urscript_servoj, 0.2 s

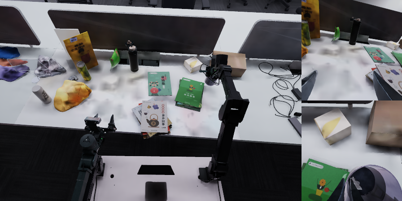R joints -5 130 120 -39 -3 -3, 602 -342 149, 65 0 -76, 0 -100 0, 10. L joints -3 1 1 -1 4 -9, 242 281 168, 99 -12 -4, -11 -98 18, 88. Camera -166 26 978, 54 1 -84, 3 -100 1
servoj([-0.0906, 2.2647, 2.0999, -0.6869, -0.0456, -0.0594]) # right
rq_move(226) # right
servoj([-0.0586, 0.0217, 0.0178, -0.0255, 0.0758, -0.1632]) # left
rq_move(0) # left

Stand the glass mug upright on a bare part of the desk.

servoj([-0.1568, 2.3276, 2.1753, -0.7176, -0.0686, -0.0786]) # right
rq_move(255) # right
